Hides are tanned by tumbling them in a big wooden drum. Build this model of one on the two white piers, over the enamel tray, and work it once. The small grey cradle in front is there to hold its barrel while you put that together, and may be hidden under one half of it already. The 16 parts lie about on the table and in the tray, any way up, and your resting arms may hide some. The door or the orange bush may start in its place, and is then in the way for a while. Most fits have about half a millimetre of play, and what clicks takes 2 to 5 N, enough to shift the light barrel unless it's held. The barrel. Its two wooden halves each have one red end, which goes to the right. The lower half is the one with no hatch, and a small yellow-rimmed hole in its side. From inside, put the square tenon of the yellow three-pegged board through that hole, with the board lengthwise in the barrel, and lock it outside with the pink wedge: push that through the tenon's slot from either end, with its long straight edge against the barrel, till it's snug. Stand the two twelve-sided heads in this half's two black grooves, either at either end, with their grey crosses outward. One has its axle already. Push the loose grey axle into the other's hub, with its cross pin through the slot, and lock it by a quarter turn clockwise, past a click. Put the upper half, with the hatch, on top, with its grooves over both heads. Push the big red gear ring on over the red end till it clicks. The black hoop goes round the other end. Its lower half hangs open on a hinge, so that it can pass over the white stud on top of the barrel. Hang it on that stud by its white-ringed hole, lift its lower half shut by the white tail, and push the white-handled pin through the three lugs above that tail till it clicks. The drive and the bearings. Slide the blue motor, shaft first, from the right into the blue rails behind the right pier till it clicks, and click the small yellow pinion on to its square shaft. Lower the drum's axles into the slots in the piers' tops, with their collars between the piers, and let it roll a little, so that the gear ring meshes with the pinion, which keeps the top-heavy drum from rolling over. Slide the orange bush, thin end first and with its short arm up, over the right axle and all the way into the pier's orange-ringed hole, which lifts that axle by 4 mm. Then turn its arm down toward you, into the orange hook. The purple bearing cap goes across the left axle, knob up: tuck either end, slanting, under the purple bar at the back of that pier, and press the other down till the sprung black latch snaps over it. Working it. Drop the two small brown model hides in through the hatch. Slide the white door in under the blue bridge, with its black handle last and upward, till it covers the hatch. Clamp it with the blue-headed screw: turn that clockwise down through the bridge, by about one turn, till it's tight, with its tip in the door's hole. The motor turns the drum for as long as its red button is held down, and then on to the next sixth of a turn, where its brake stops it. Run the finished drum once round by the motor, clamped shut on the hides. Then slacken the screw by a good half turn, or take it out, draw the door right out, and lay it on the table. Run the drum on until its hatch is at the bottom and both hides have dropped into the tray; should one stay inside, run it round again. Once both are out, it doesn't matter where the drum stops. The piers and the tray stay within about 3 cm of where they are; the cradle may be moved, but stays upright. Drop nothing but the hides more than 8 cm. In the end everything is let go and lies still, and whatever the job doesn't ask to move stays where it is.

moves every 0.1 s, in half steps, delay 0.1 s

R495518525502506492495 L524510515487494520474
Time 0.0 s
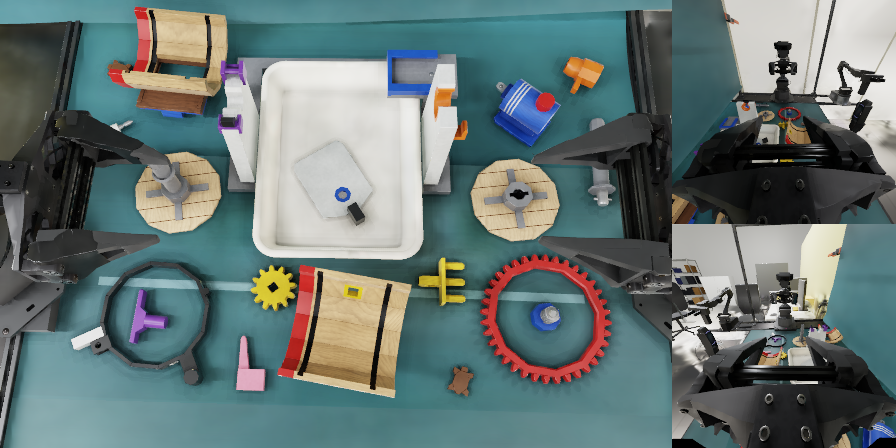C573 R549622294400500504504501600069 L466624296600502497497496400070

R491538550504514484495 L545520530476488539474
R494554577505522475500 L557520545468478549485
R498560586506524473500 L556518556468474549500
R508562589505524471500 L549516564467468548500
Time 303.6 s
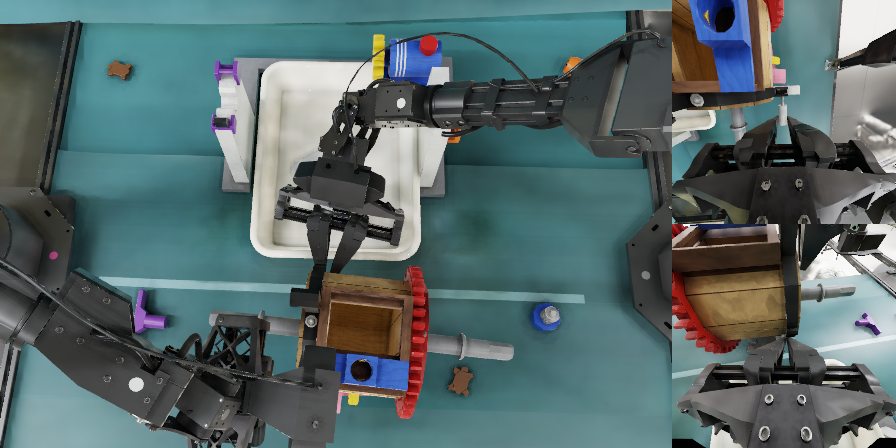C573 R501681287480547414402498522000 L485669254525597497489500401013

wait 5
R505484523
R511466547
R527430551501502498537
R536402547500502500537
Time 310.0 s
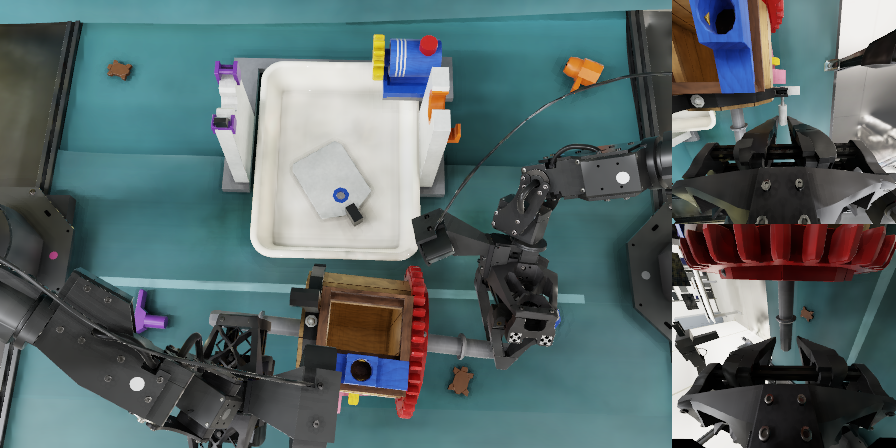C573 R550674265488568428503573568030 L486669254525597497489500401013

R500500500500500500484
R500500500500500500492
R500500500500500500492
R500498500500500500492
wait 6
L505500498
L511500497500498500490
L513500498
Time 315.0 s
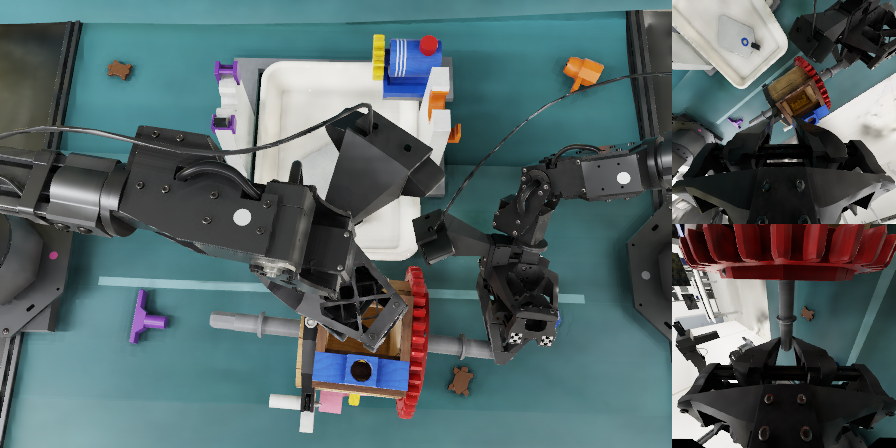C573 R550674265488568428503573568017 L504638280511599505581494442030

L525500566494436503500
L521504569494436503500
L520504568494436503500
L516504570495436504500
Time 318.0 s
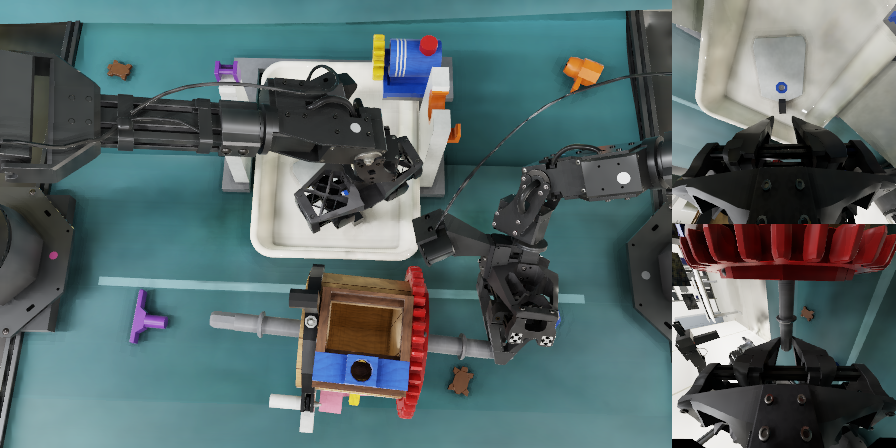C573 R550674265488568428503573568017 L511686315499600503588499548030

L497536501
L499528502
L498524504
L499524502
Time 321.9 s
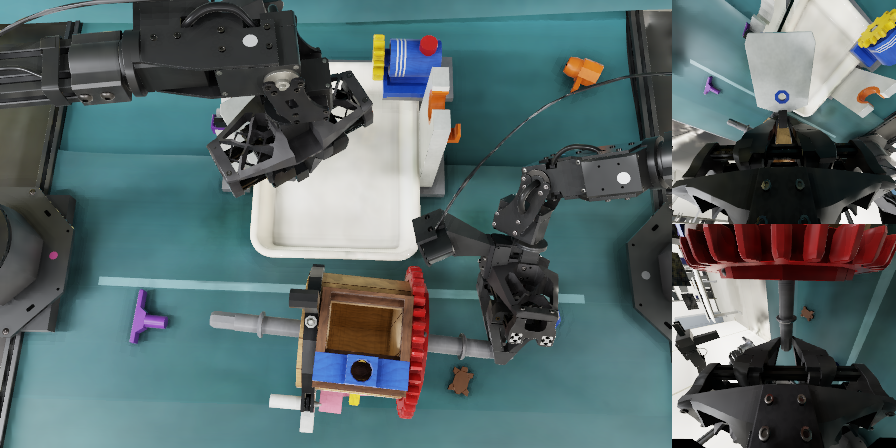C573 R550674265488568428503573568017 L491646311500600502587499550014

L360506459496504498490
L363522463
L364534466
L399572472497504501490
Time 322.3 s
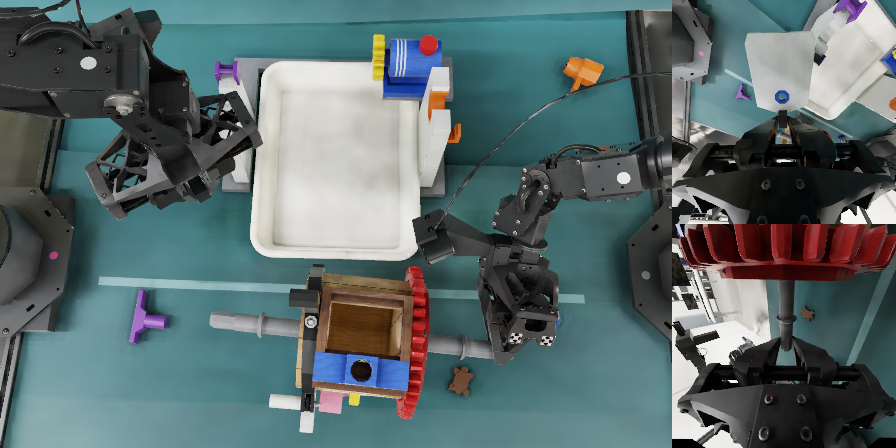C573 R550674265488568428503573568017 L466647305502600501587498549014

L435606478
L475636486
L496648491
L497652494
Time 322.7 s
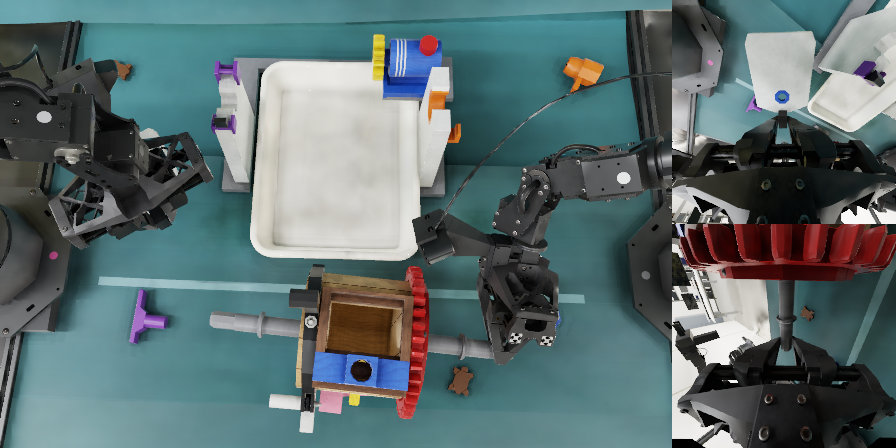C573 R550674265488568428503573568017 L455664303503600500587497549014

L488652493
L486628492
L485606494
L489576494
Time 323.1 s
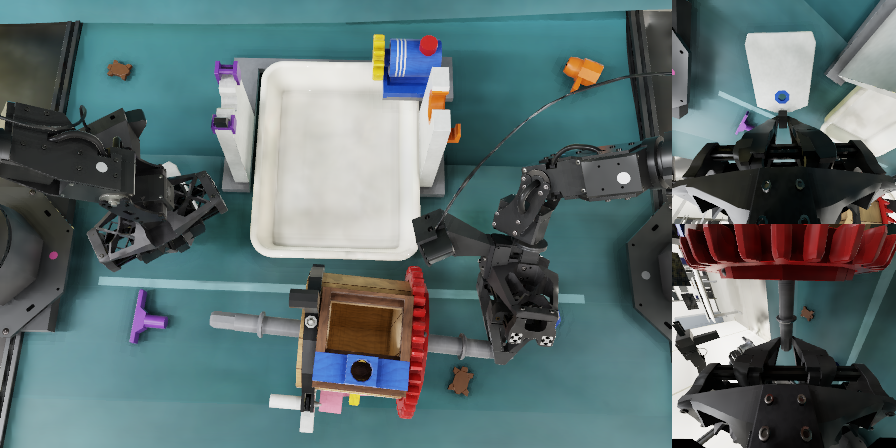C573 R550674265488568428503573568017 L454687303503600500587497549014

L492558493499504506490
L494536494499502506490
L494522494
L494514494
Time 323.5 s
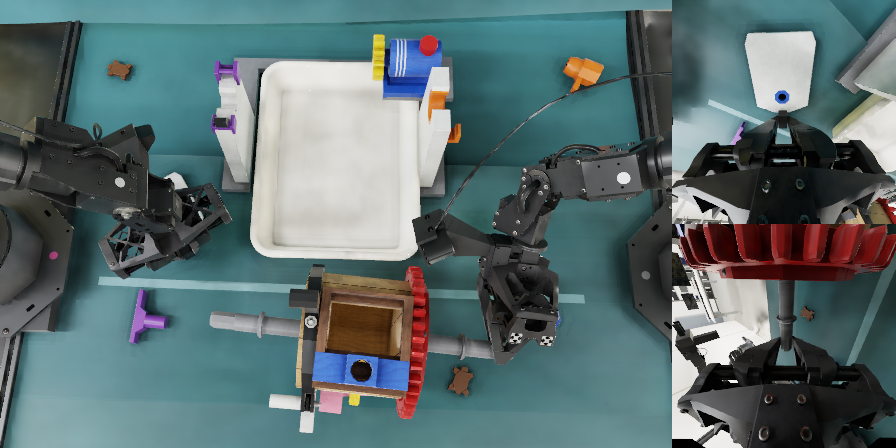C573 R550674265488568428503573568017 L454694303503600500587498549014

L494512494
L492512493
L494512494
L494510494
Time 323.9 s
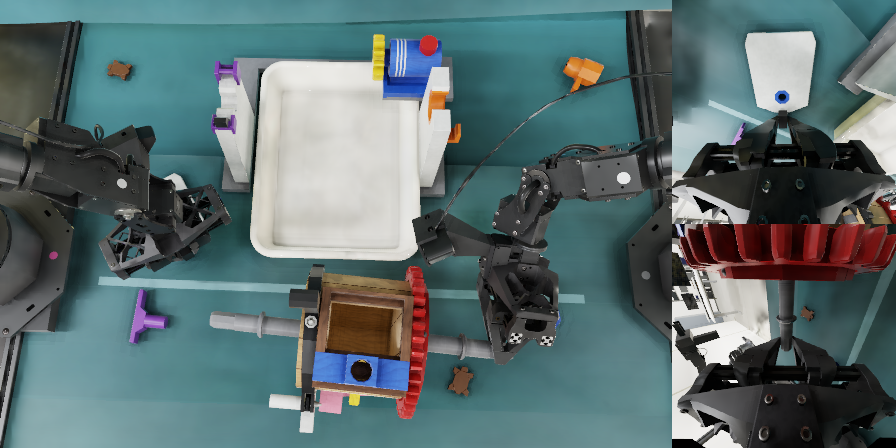C573 R550674265488568428503573568017 L453695302502600500587499549014

L496506498
L498504499
hold
hold
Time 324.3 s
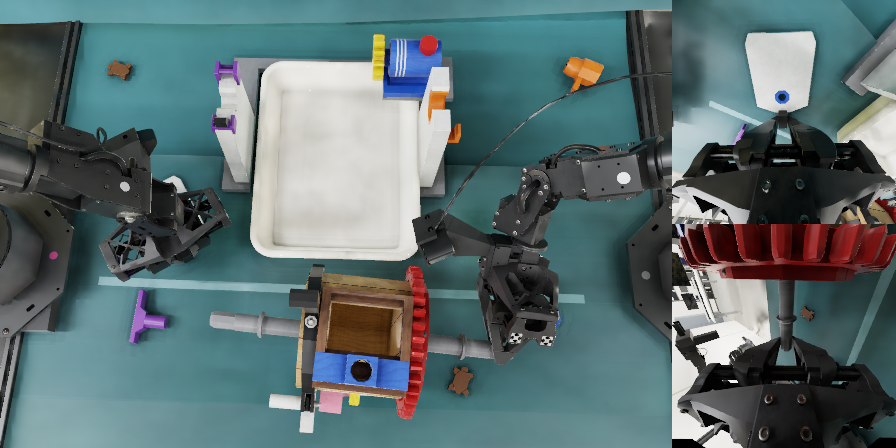C573 R550674265488568428503573568017 L453696302501600500587500549014

hold
hold
R500502500500498500518 L500500500500502500516
R500500500500500500518 L498500499500500500516
R500500500500500500512 L500500500500500500512
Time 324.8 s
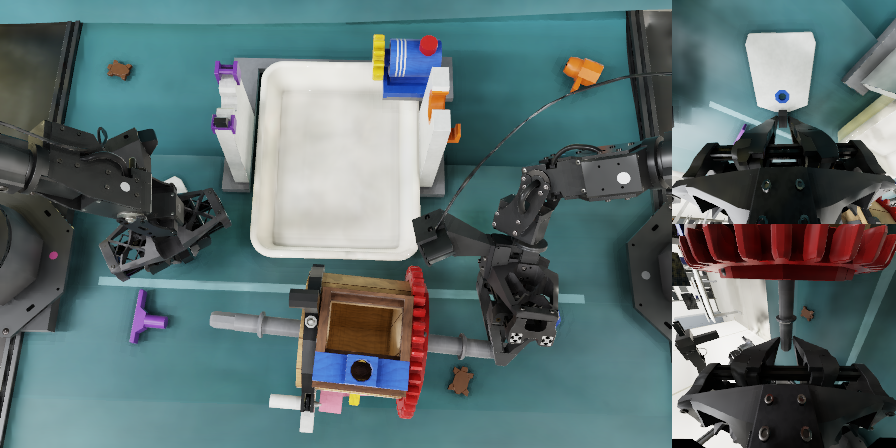C573 R550674265488568428503573568027 L453696302500600500588500548021

hold
hold
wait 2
R503480520 L503470499499502497500
R506460540 L503440499499504497500
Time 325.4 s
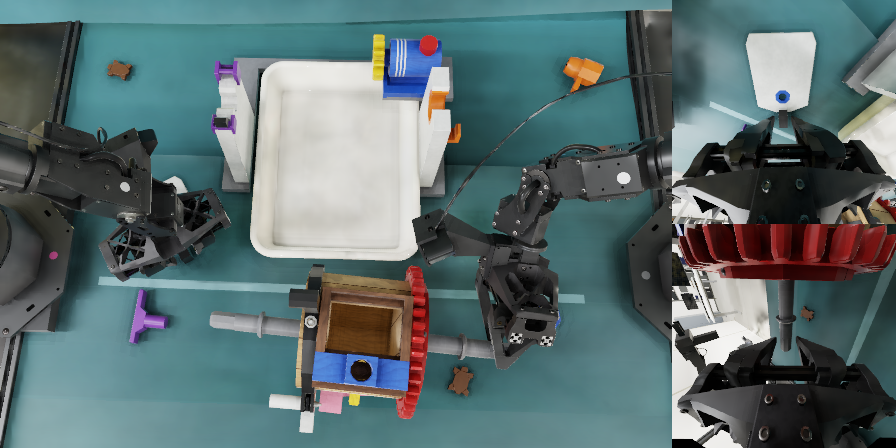C573 R550674265489568428502573568034 L452696302500600499588500548028

R516442536511500492500 L514432492502526492510
R531434522524498486500 L526440487504548489510
R548472504540496481500 L531452481508562486506
R560512494553494479500 L532460479509564484500
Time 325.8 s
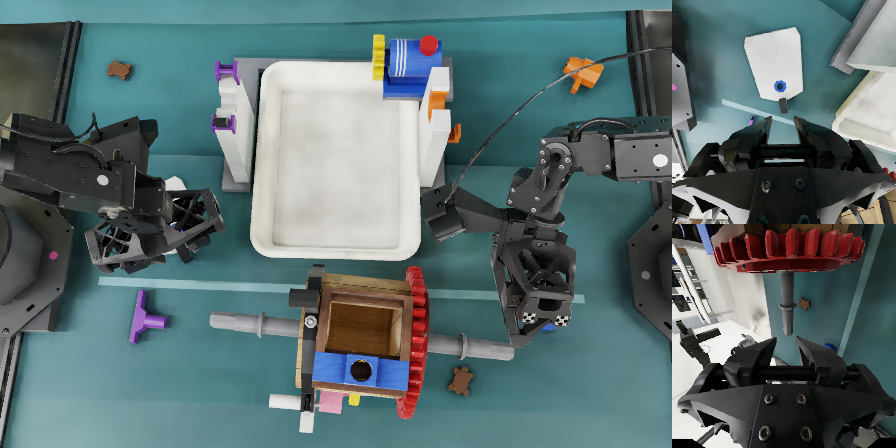C573 R554666270493575434508566575034 L453687300503600500595497530037

R556532499562496486500 L532462479510564482500
R553536507566498493500 L532462479510564482500
R535526515566502509500 L531460476510564482500
R523518520563504519500 L534458475510562482500
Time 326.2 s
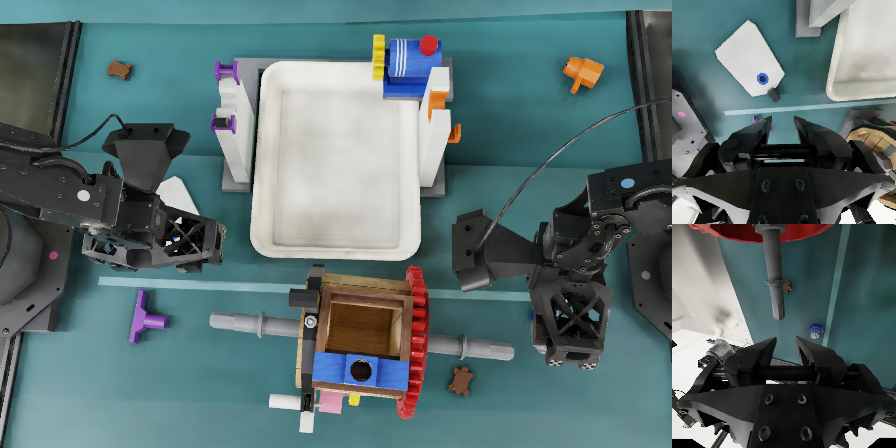C573 R563669270500594466512534593034 L456682296511599502599489490037

R505502516554504534500 L532458474512562482500
R491490511548504545500 L532458474512562482500
R480472496536502554500 L531458474514564483500
R473462483526498560500 L531456474514564483500
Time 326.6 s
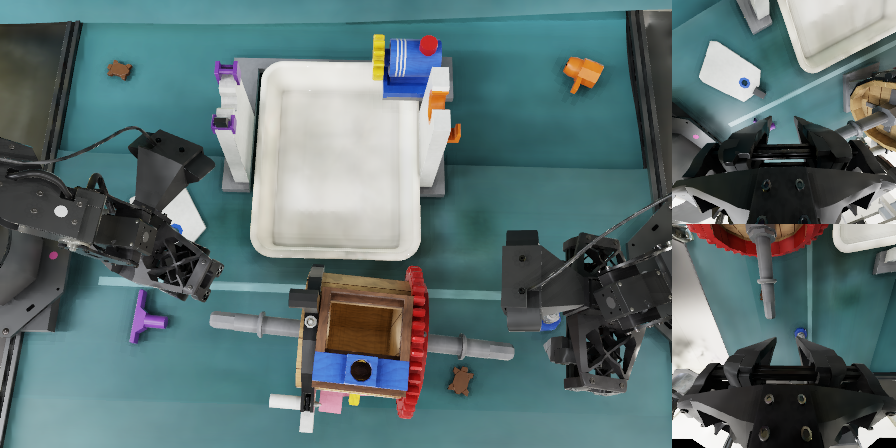C573 R563668272478597497514506599034 L459677291519598502586484452037

R463478475514494553500 L530454471515564481500
R457498474505492544500 L528452470516562479500
R471510486503494524500 L526450469516562479500
R486510497503496511500 L526450469516562479500
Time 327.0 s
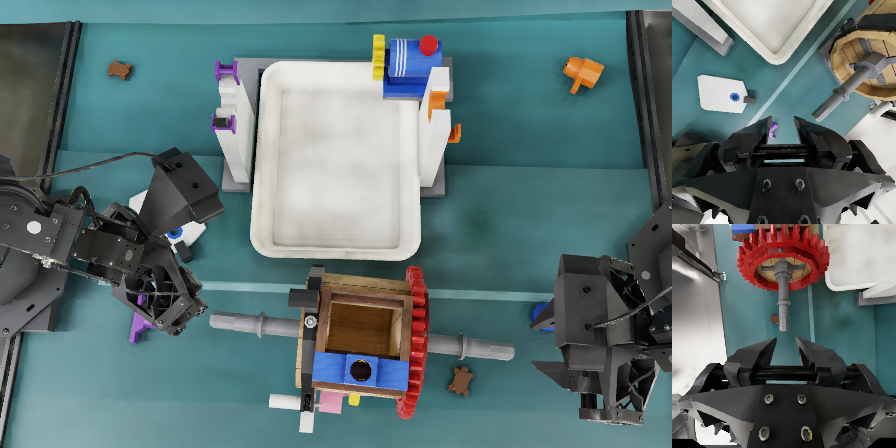C573 R557663267450586502511504599034 L461672286528596502559485421037

R497512501 L526448469517562477500
R499510502 L526448466519560478500
R501512503 L524448465519560478500
R501512503 L524448465520560477500
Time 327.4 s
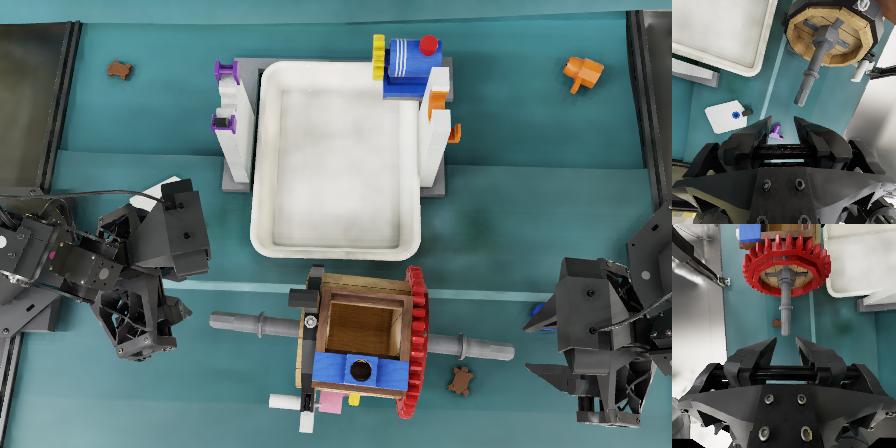C573 R556663266447585501509504599034 L462666281537593500523491403037

R502510501 L531468469516552479500
R502506501 L537488470512542482500
L533494482507524488500
L522492489502510492500
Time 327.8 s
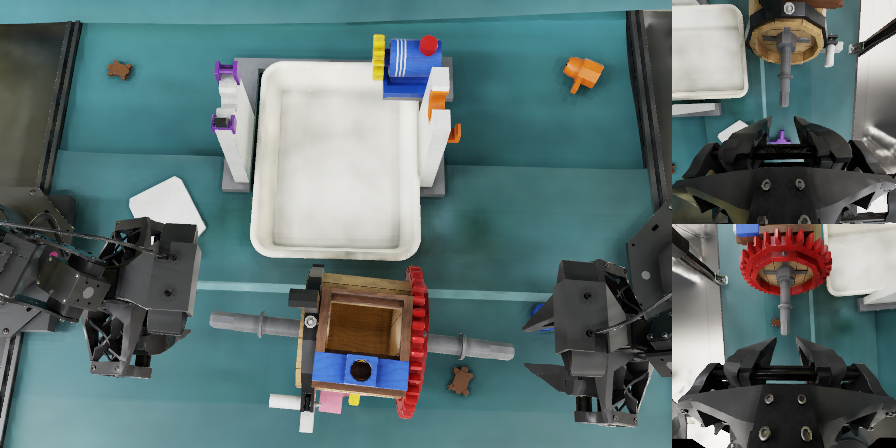C573 R556665267447585502509503600034 L465663276544590496493499400037

L515488497501502494500
L514488496499502493500
L514488496498502495500
L514488496
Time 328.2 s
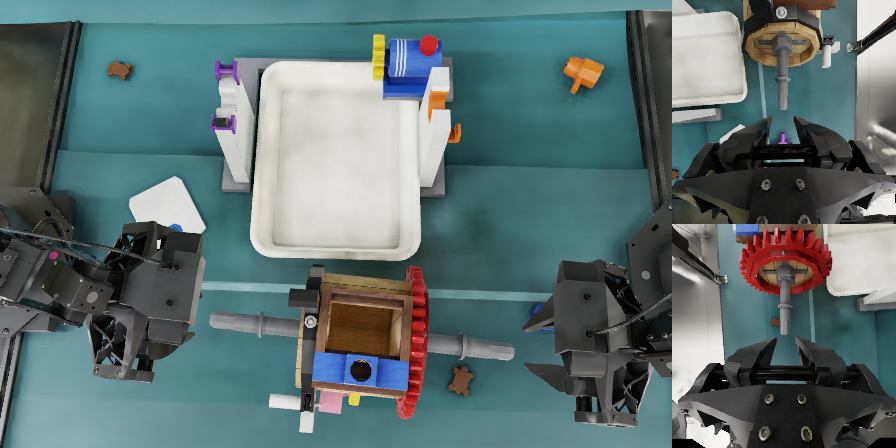C573 R556665267447585502509503600034 L466663276545589496490500400037

L510490499
L508490498
L505492498
L503496499
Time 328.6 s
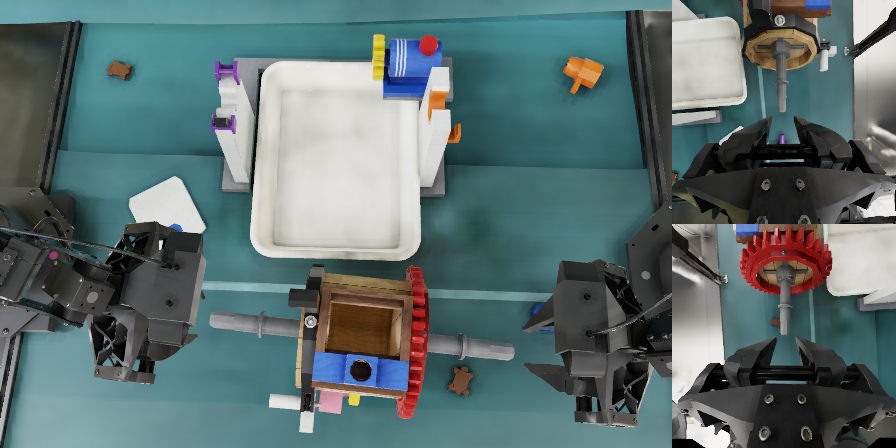C573 R556665267447585502509503600034 L467662275546589495490500401037

hold
hold
R488514500 L508516502
R479524500500502500500 L514528503501502498500
R478530502 L516536504
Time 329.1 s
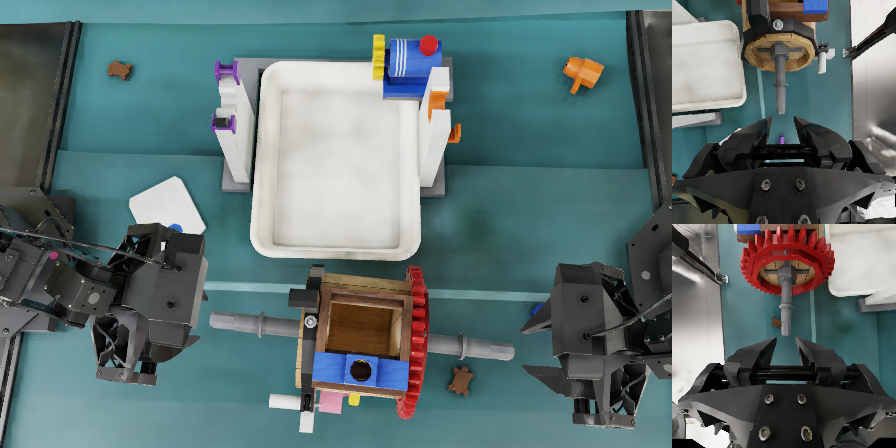C573 R555666266447585502509503600034 L469663275547588495489500401037

R481528505 L510538508
R487518507 L501532510
R487514507 L498528508
R489514508 L498528508
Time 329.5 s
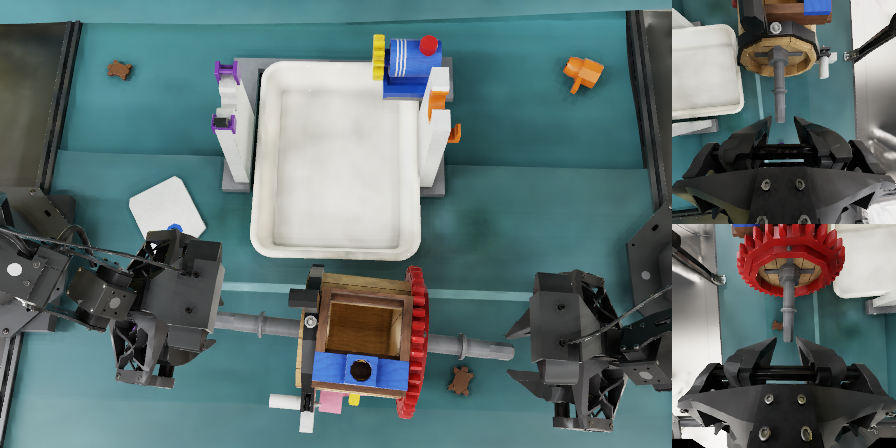C573 R553670265447585502509503600034 L472666274549587494488500401037

R489516508 L498530508
R489514508 L500528509
R491514509 L500528509
R491514509 L497526510
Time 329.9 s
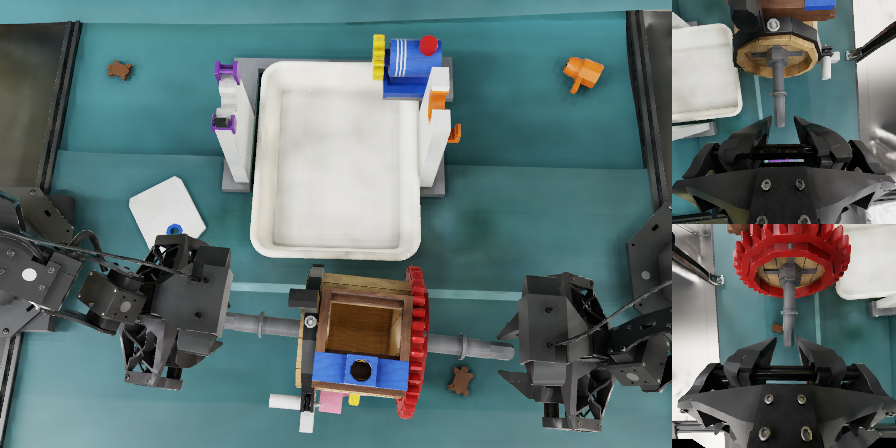C573 R551673265447585502509503600034 L473669274549587494487500401037

R493508508 L492520510
R498504508 L491516509
R498500508 L491514509
R498500508 L491514509
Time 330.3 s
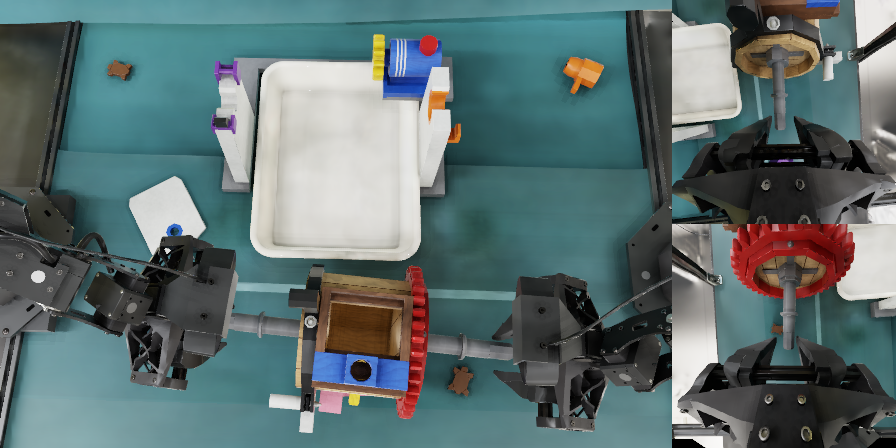C573 R550674265447585502509503600034 L474670274549587494487500401037

R498500508 L490512510
R498500508 L490512510
R500500504 L493510508
L495506504
R502500501498502499474 L497502501500500500471
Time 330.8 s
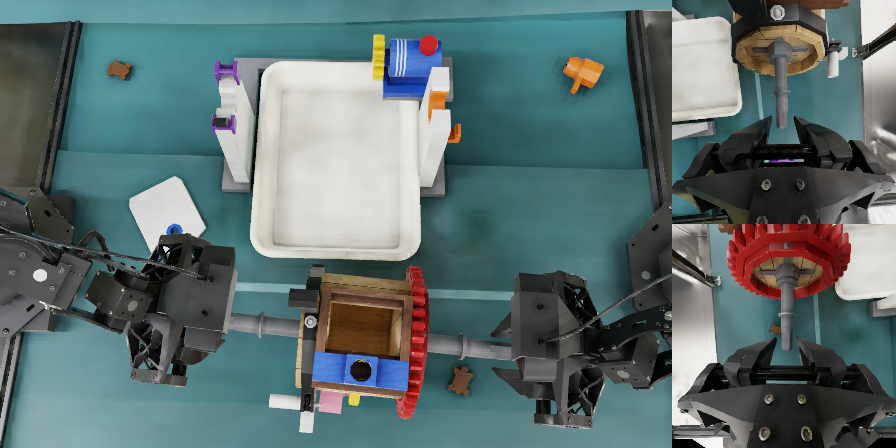C573 R550674266447585502510503599034 L473672275548588495488500401037

R500500500498500499474 L499502502500500500471
R500498500500500500486 L500500500500500500483
R500498500500500500491 L501500498498500499492
R500498500500500500491 L501500498498500499492
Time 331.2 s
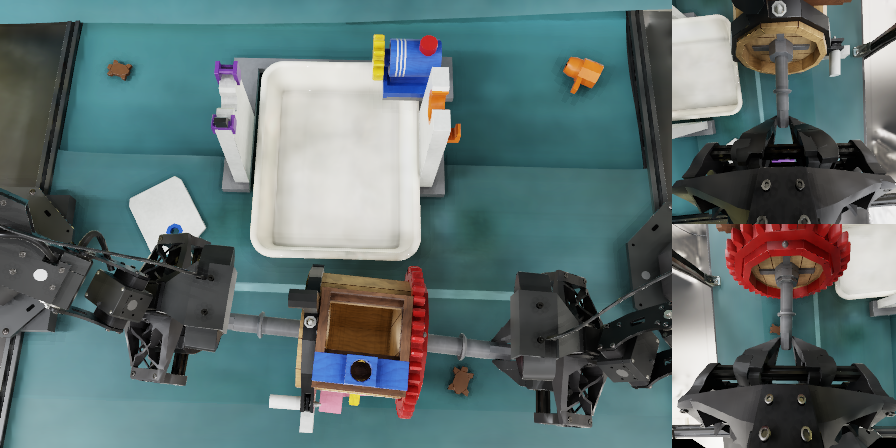C573 R550674266448585502510503599017 L473672275547588495489501401017

R500498500500500500491 L500500500500500500492
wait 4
R498474499 L500474500
R498450499 L500450500
R494428511 L496428507498500499490
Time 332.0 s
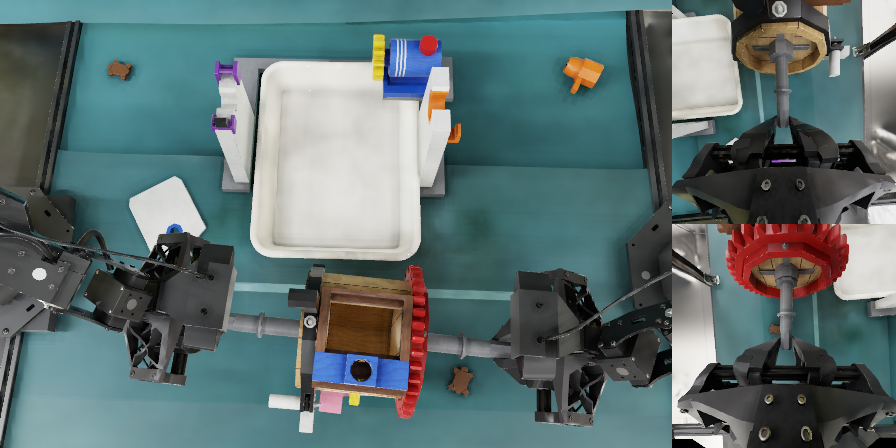C573 R550673267448586503510502600017 L472671276547588495489500401017

R489416517494498503490 L490416515496500498490
R480426537490498501490 L482428529495496497490
R475436550490496501490 L476440539493496496490
R474446556488496500490 L474450543493496496490
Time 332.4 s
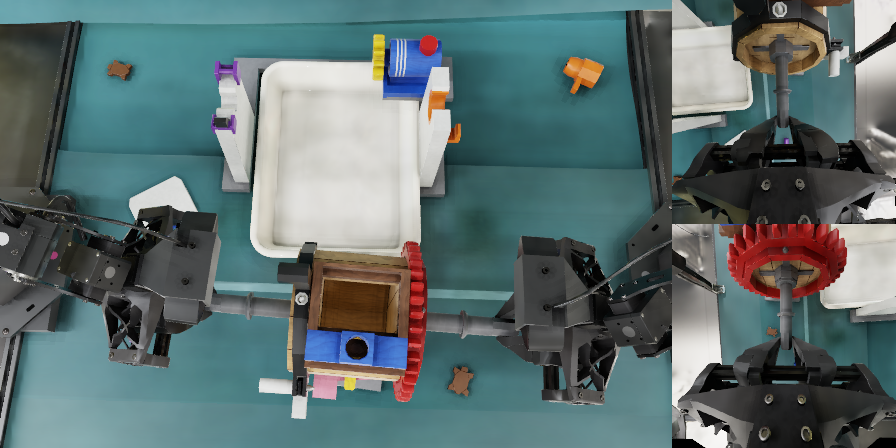C573 R548661273449586501508503600017 L470660280547588494491498400017

R472448560487498502490 L472456546492496498490
R472452562489498503490 L472460551492496498490
R473454561489498503490 L475462550492496498490
R479460566490498501490 L478470556494496499490
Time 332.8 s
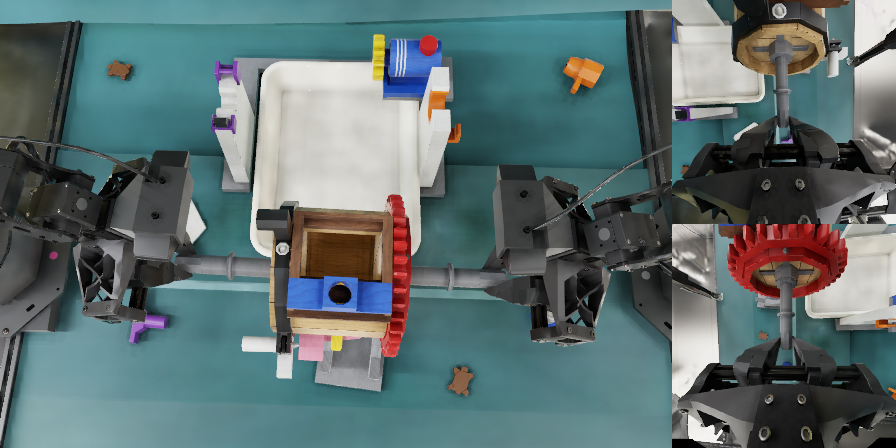C573 R544654285450586496504508600017 L466653289548587492494494400017

R482466570490500501490 L483476564
R483474568492500502490 L486480563496498500490
R488480571495500502490 L490486568
R492484573 L494490572
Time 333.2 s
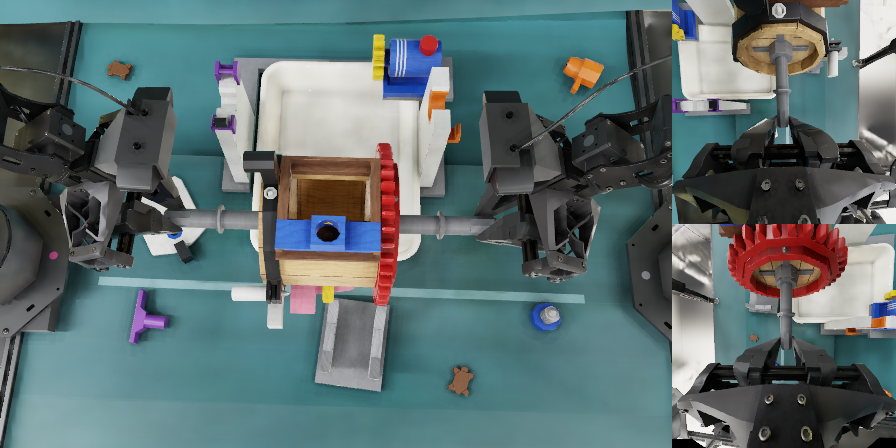C573 R542650297450586492502511599017 L464649300550586491496492400017

R495488571 L498492570
R497492571496502503490 L502494572
R499492577 L501494576
R498492574 L501494573497500501490
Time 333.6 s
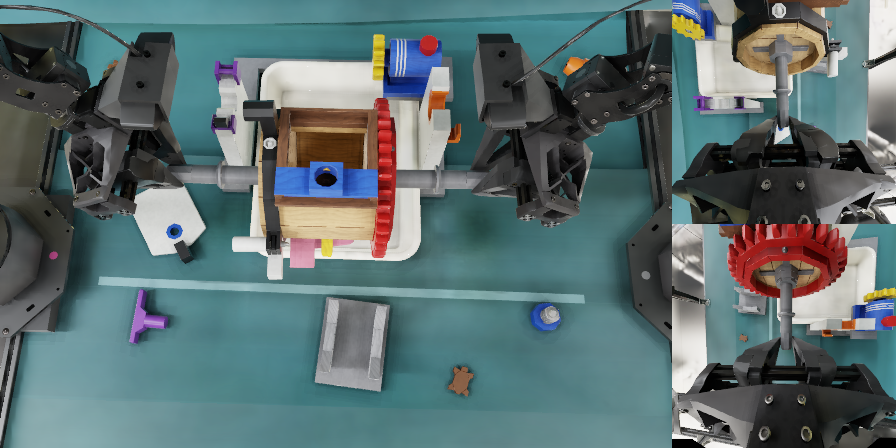C573 R542649310450586491502512599017 L464649313550586490496491400017

R497492576 L501494576
R498492579497502501490 L500494578
R499492577 L501492576
R499492572 L503492570
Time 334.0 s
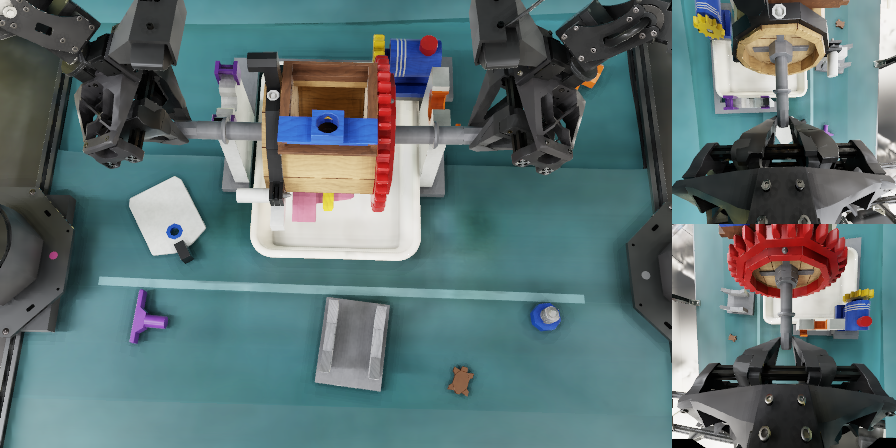C573 R542650323451586490502513599017 L464649326550586489496490401017

R500494562 L503494561
R500494555498502504490 L501494553
R497494546 L502492547
R497492539 L501492539498500499490
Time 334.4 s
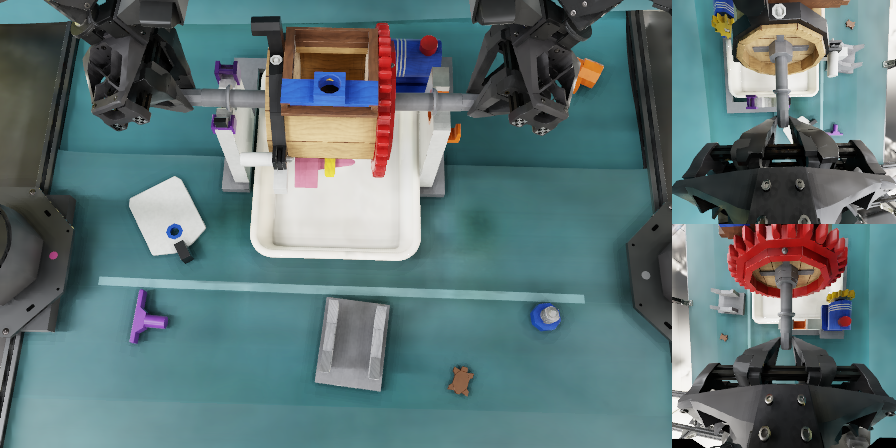C573 R542650333451586489502514599017 L464650335549586489496489401017

R498492529 L501490528
R497496519 L499496518
R498502512 L500502512
R496506511 L501506510
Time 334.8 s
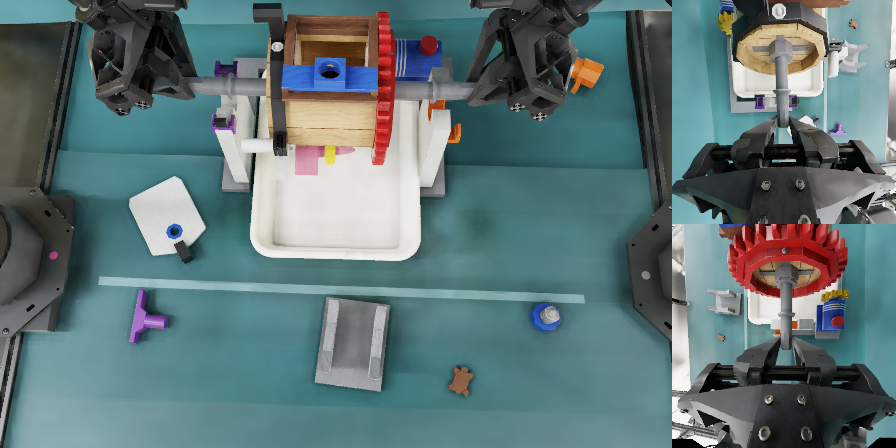C573 R542651336451586488502515599017 L464651339549587488496489401017

R498510508 L501510507
R497512505 L500512504
R496510503 L499512502
R496504503 L500506500
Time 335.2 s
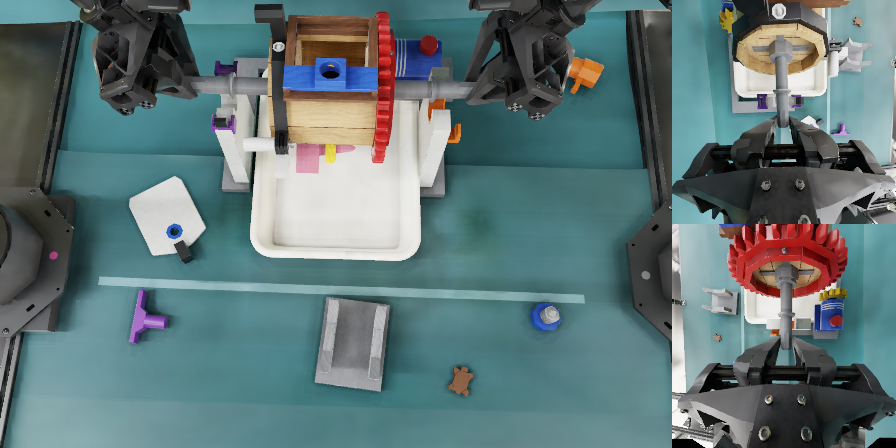C573 R542653337451586489502514599017 L464653340549587489496489401017

R496500503
hold
R497498501
R497498501
R497498501
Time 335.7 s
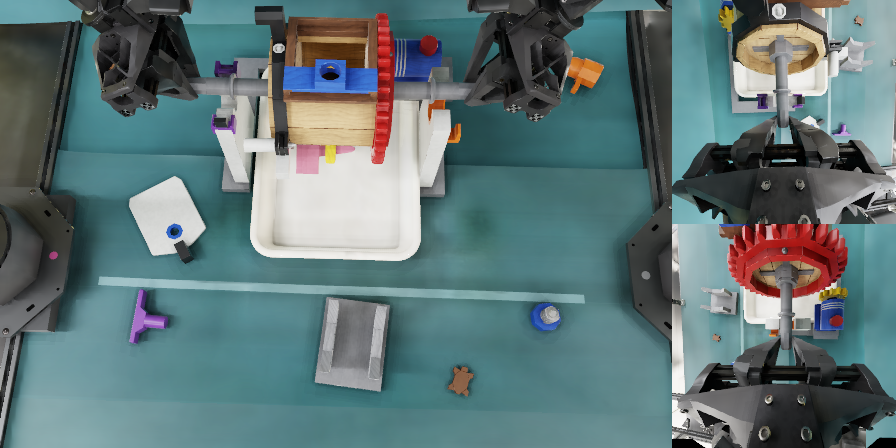C573 R542654337450586489502514599017 L464653340549587489496489401017

R497496501
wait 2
R499502502498500499490 L503504499
R499506502 L502512501499500497490
R501512503 L502518501
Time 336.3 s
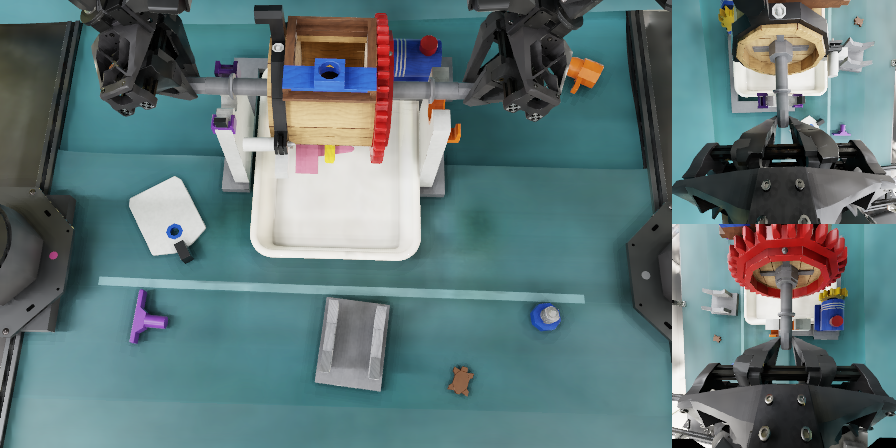C573 R542654337450586488502515599017 L464654340549586488496489401017

R502514501499500497490 L503522499
R501520498 L503522499
R500522500 L501522498
R498524499 L501522498
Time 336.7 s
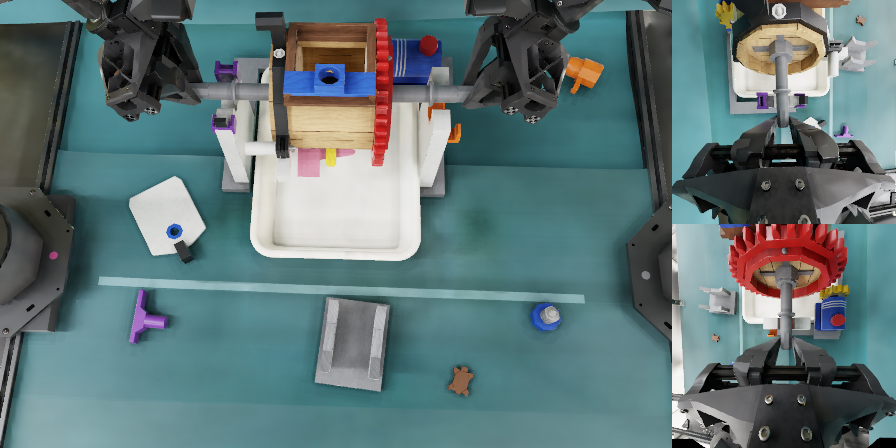C573 R542656338451586488502515599017 L464657340550586488496489401017

R498522499 L499524497
R499516497 L501516498
R498510499 L501508498
R500506500 L501504498
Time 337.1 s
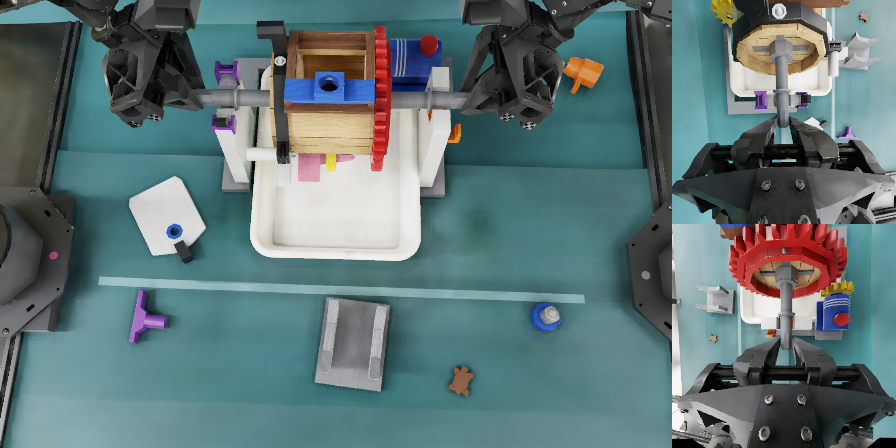C573 R542659337451586488502515599017 L464660340550586488496489401017

R499506502 L501504498
R500506500 L501504498
R500506500 L503504499
R500504500503500499490 L502504501
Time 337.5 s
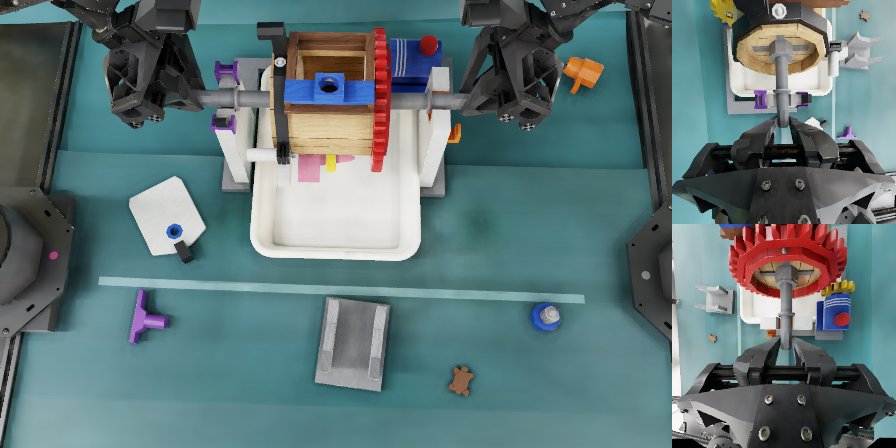C573 R542660337451586488502515599017 L464661340550586488496489401017

R500508500505500498490 L500506500504500500490
R499510502510500499490 L500508500509500500490
R501508503513500498490 L501506498512502500490
R500506500513500498490 L500504500513502498490
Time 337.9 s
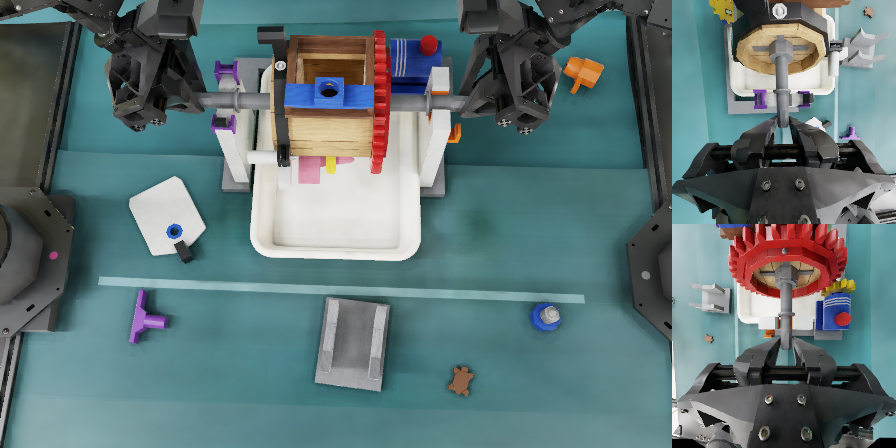C573 R542661338451587490502512599017 L464662340550586490496491400017

R503504499512500500490 L501504498514502499490
R501504498512502500490 L501504498514502499490
R501504498512502500490 L502504501512500500490
R502504496509502500490 L502506501509500500490
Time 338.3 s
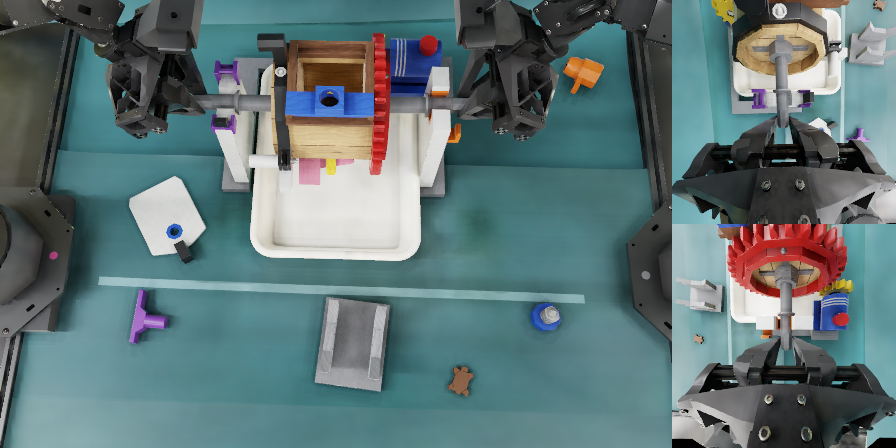C573 R542663338452588496502506600017 L464663340551586496496498400017

R501500498506500501490 L500506500506500501490
L500506500
R501496498 L500506500
R501496498 L502504501
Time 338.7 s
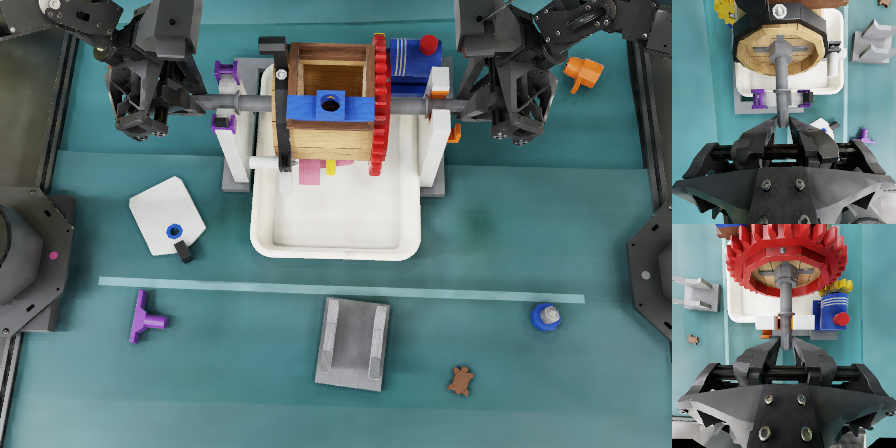C573 R542664338452587498503503600017 L464663340551586499496501400017

R501496498 L500506500
R501496498 L500506500
R501496498 L500506500
R501496498 L501506498
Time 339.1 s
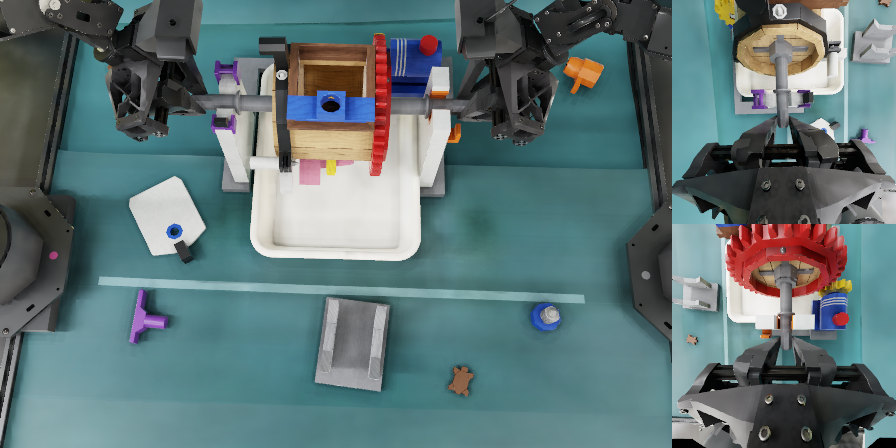C573 R542664338452587499503502600017 L464663340551586499496501400017

L500506500
L498504499
hold
L498504499
R499498497500500500514 L498504499500500500514
R498498499500500500511 L498504499500500500511
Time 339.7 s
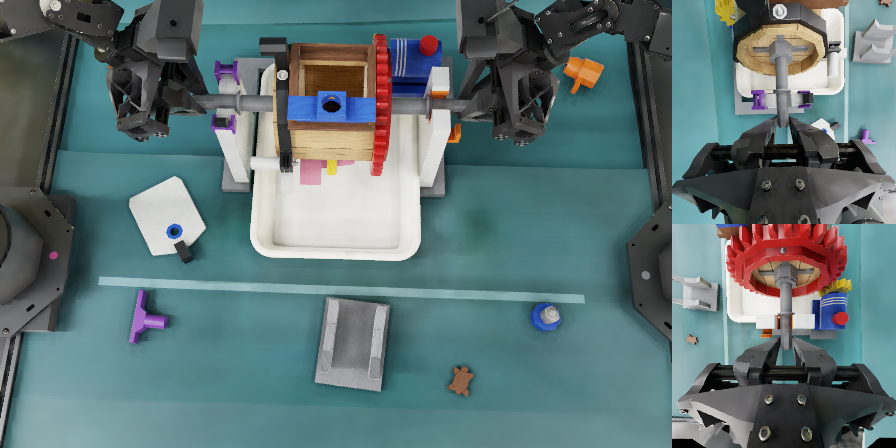C573 R543663338452587500503502600019 L465663341551586499496502400018

R498498499500500500507 L499504497499502502507
R498504499
R500504500
R500504500
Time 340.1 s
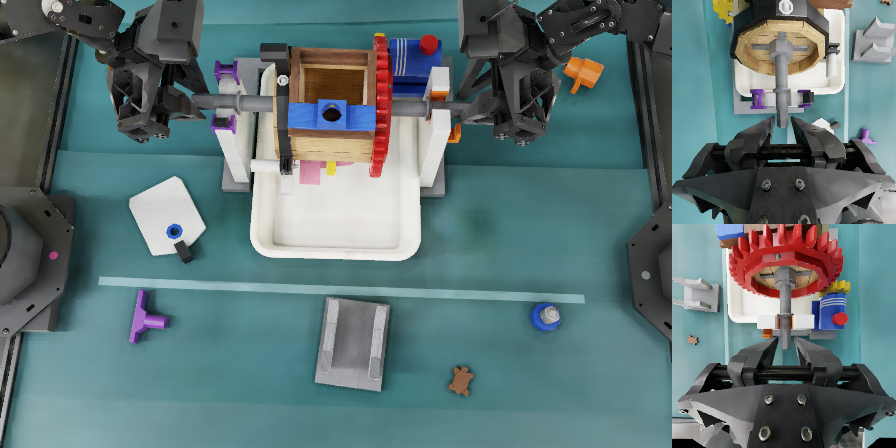C573 R542663338451587500503502600027 L464664340551586499496501400027

R509486500 L493486501
R518470501 L486472501
R533466514 L483460502
R543470530499504502500 L482452504
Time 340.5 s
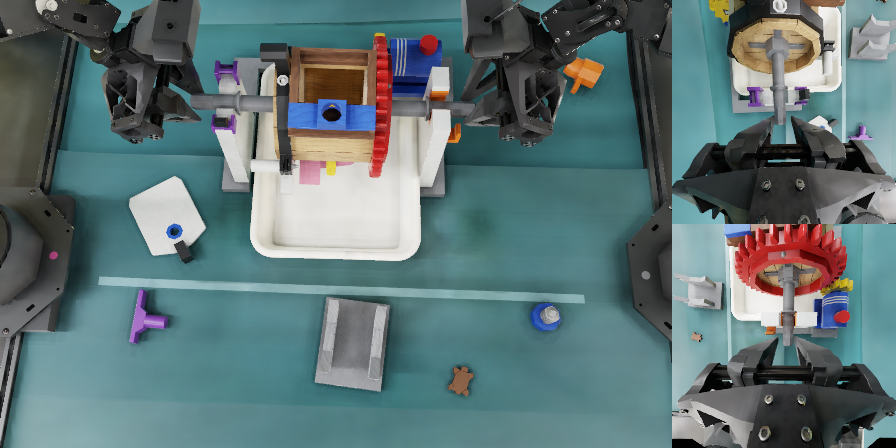C573 R544661336452588498502503600027 L463663339550587498494500400027

R559498551498506504524 L491452491
R566520562495508504524 L500454479503502499500
R592546569494514506514 L511448456502504501500
R609564572491518509500 L522440432501508503500
